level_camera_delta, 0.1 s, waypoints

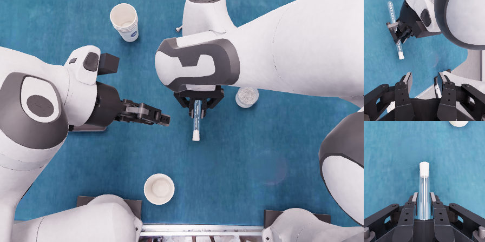R 39 814 186, -1 87 -49, -100 1 4, 18. L -58 599 121, 69 72 -6, 70 -69 -17, 43. Camera 850, 0 98 19, 100 0 0

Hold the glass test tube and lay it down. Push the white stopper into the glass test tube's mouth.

R496505503500501500482 L501500501500500500499
